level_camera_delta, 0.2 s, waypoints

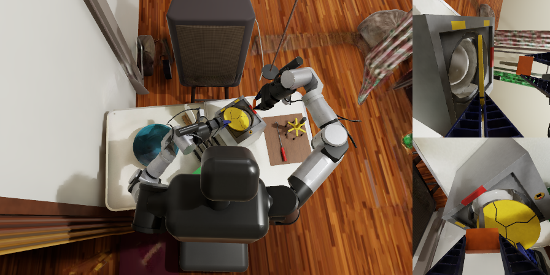R 227 1073 516, -35 94 4, -12 0 -99, 44. L 104 1117 443, 75 44 50, 37 -90 25, 5. Camera 1403, -1 95 31, 100 1 0

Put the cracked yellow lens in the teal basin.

R501490504501501500456 L493487496501500500495
